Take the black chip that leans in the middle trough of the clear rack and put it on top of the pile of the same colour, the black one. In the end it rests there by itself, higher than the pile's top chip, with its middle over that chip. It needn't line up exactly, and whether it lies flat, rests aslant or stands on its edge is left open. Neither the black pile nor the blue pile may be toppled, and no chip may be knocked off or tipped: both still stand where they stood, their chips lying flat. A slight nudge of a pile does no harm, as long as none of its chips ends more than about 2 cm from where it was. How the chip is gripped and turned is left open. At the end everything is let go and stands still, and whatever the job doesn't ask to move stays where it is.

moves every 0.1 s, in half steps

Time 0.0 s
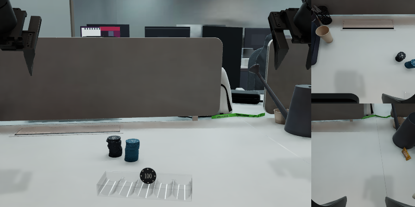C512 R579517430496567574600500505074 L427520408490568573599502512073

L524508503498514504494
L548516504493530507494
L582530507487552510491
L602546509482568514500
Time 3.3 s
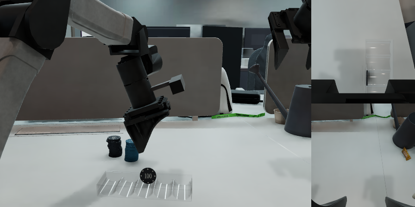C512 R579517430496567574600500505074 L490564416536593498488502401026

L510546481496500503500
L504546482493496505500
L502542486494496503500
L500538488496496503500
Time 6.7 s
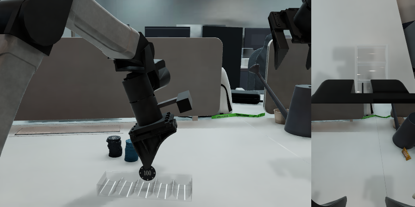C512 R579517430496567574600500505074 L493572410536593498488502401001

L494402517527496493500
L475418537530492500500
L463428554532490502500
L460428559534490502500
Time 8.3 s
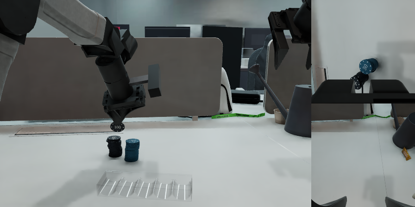C512 R579517430496567574600500505074 L472555443525582552500554416001

L466476528517498506500
L467478524515498506500
L469484520511498506500
L472486517509498505500
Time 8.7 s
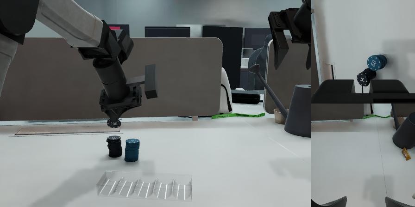C512 R579517430496567574600500505074 L470554447523579557501559419001

L474486517510498503500
L474490515508498503500
L474494513507500505500
L478496511505500505500
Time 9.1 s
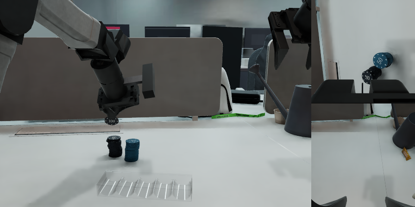C512 R579517430496567574600500505074 L468553450522576561501563422001

L481498506
L483498504
L486498502
L486498502
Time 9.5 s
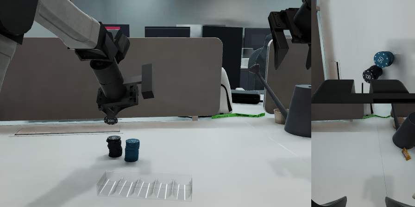C512 R579517430496567574600500505074 L467553450522576562501563422001

L486498502
L488498502
L494496501
L498496500
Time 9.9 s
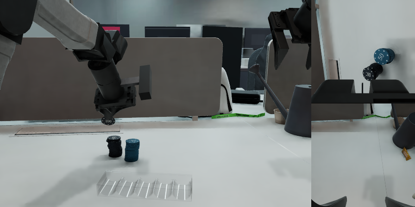C512 R579517430496567574600500505074 L465553450521576562500563422001

L500494500
L500496498
L502494500
L500494500
L502494500
L502494500
L500494500
L502494500
L500494500
L502494500
L502494500
L500494500
L500494500
L500494500
L500494500
L502494500
L502494500
L506508513
L511520526
L514526530
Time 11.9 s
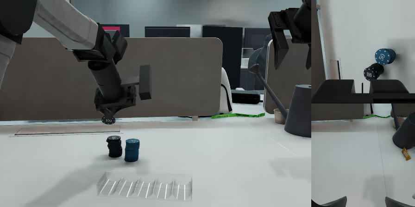C512 R579517430496567574600500505074 L466553451521575563500564423001

L514538532
L512550530
L511554526
L509548523
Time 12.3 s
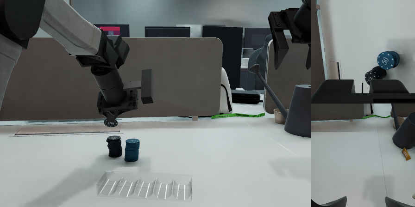C512 R579517430496567574600500505074 L467557454521575563500564423001

L509540523
L509536523
L509538521
L508542519
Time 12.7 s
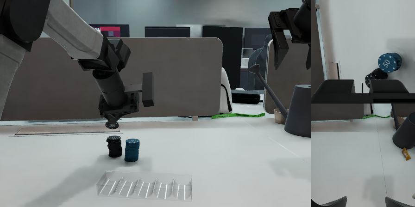C512 R579517430496567574600500505074 L467558456521574563500565424001

L506540517
L504536513
L504530513
L504528513
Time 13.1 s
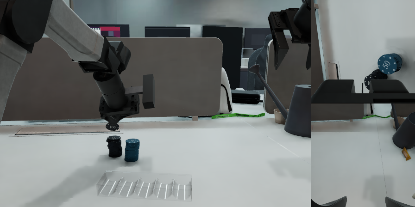C512 R579517430496567574600500505074 L467559456521575563500565424001

L504530513
L504530513
L503526506
L501514504
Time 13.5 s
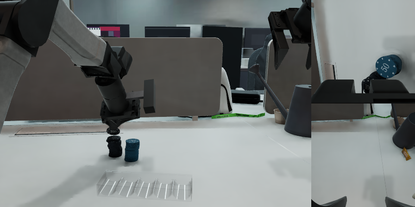C512 R579517430496567574600500505074 L468563457521576562500563422001

L501502504
L501496504
hold
hold
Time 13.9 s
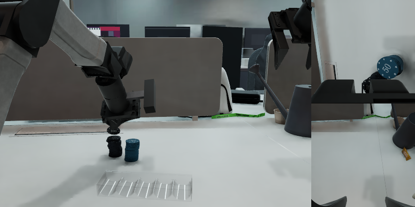C512 R579517430496567574600500505074 L468563458521576562500563423001

L500502500500500500514
L500502500500500500509
L500502498500500500507
L498502498500500500495
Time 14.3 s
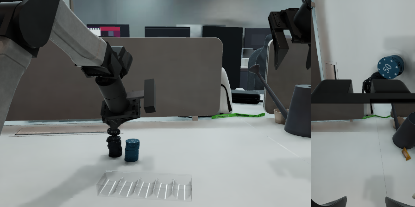C512 R579517430496567574600500505074 L468563458521575562500564423006

L498504498500500500506
L498504498
L499504496
L499506496
L499498490
L498490482
L498476471
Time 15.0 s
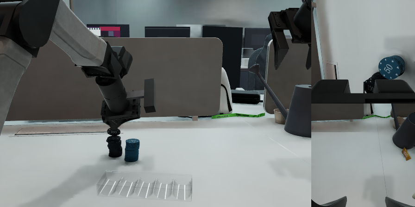C512 R579517430496567574600500505074 L468563458521575563500564423008

L499460460
L501436448500500500529
L505412446504500499529
L507422461506500497515
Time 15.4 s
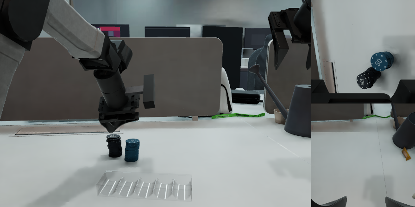C512 R579517430496567574600500505074 L467557452520577561500562421039

L505446476506500497500
L502476482
L500488482
L500488482
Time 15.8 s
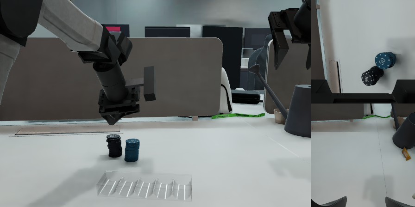C512 R579517430496567574600500505074 L468554451520576562501563423036

L500488482
L502484488
L503480494
L502486498
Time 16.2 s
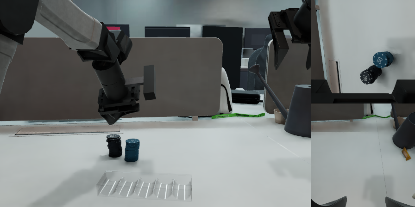C512 R579517430496567574600501505074 L468553449520576562501563423036

L500494498
hold
hold
hold
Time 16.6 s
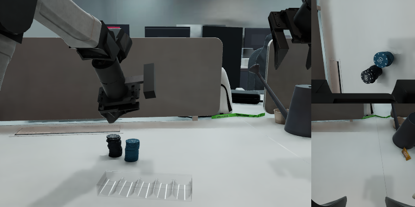C512 R579517430496567574600501505074 L468552449520575562501564423036

hold
hold
hold
hold
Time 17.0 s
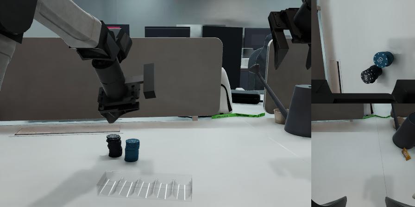C512 R579517430496567574600501505074 L468552449520575562501564423036

hold
hold
hold
hold
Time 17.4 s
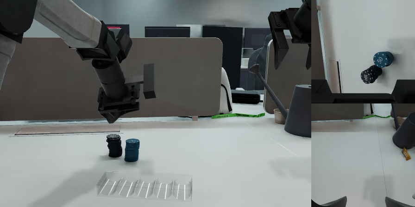C512 R579517430496567574600501505074 L468552449520576562501564423036

done
